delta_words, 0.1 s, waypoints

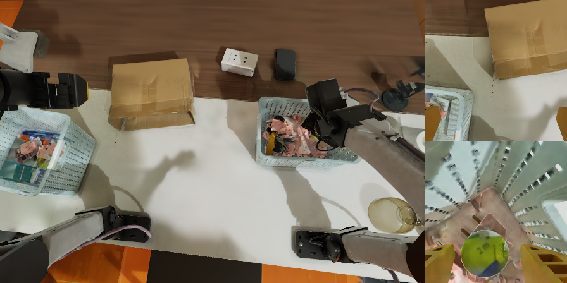R 301 632 248, 35 88 33, 78 -8 -63, 54. L -338 399 252, 3 86 51, 100 0 -7, 94. Camera 719, -4 95 32, 100 4 0

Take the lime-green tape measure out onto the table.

R down 12 tipnear 2 ccw 2 close 1 L right 0
